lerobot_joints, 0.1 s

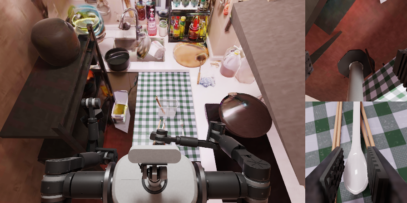R joints -47 93 7 -87 5 96 96, 438 -52 58, 60 -8 -80, -23 -97 -7, 22. L joints -112 -103 92 -107 15 129 -38, 479 424 147, 1 0 -100, 65 -76 1, 80. Camera -132 1 1359, 56 1 -83, 0 -100 -1
{"right_j1.pos": -47.2, "right_j2.pos": 93.4, "right_j3.pos": 7.5, "right_j4.pos": -87.4, "right_j5.pos": 4.8, "right_j6.pos": 96.1, "right_j7.pos": 95.7, "right_grip.pos": 27, "left_j1.pos": -111.7, "left_j2.pos": -103.3, "left_j3.pos": 92.1, "left_j4.pos": -107.5, "left_j5.pos": 15.0, "left_j6.pos": 129.0, "left_j7.pos": -38.4, "left_grip.pos": 100}

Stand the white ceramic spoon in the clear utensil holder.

{"right_j1.pos": -44.1, "right_j2.pos": 91.1, "right_j3.pos": 17.3, "right_j4.pos": -90.1, "right_j5.pos": 15.4, "right_j6.pos": 98.9, "right_j7.pos": 99.7, "right_grip.pos": 0, "left_j1.pos": -111.7, "left_j2.pos": -103.3, "left_j3.pos": 92.1, "left_j4.pos": -107.5, "left_j5.pos": 15.0, "left_j6.pos": 129.0, "left_j7.pos": -38.4, "left_grip.pos": 100}
